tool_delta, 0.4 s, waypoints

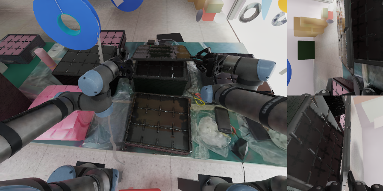R 253 458 531, -62 37 69, -10 -91 40, 15. L -106 423 511, 27 39 88, -5 92 -39, 38. Camera 750, -4 84 54, 100 4 0

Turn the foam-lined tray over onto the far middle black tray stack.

R497461512499495480486 L499500498500500500501
